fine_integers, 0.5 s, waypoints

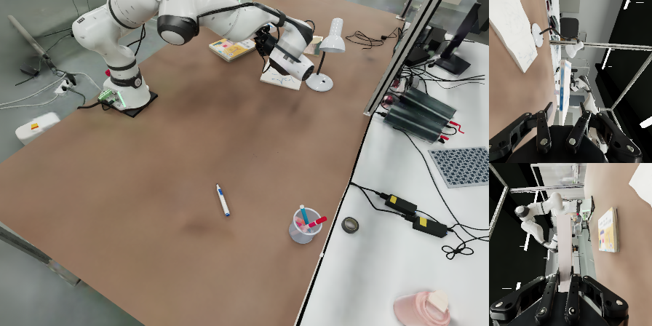R 381 -102 252, -89 46 -3, 3 -1 -100, 23. L 190 0 261, 87 -49 -1, 4 6 100, 64. Camera 861 -1163 862, -24 54 -80, 88 47 6
38103,-10234,25189,-14214,-8673,8413,2332,18976,-42,26054,13774,8733,7744,6445

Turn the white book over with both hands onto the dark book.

37564,-9438,25576,-14073,-8307,8358,34,23395,-1675,25584,14046,8313,8329,6507
